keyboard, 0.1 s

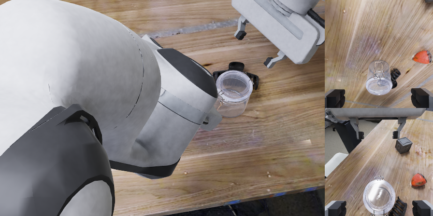R 190 697 562, -47 82 -34, -58 0 81, 76. L 60 713 466, 47 82 33, -58 0 82, 76. Camera 880, 0 86 51, 100 0 0

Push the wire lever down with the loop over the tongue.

-
